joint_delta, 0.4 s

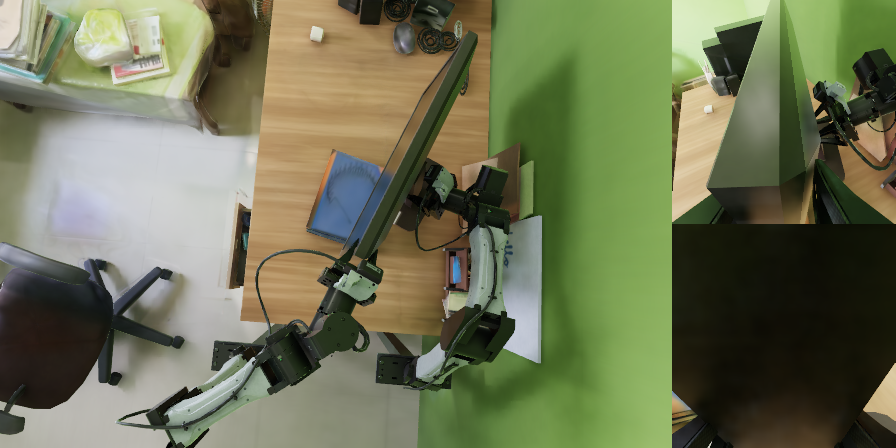R joints -10 119 98 -43 -60 -59, 487 -174 182, 38 81 -46, 90 -43 -3, 59. L joints -54 75 81 -25 -30 -3, 301 -41 399, 89 -37 -28, -41 -90 -12, 37. Camera 255 9 1111, 13 1 -99, 7 -100 0

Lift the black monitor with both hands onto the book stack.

R492497540524452504459 L500483557473489499463
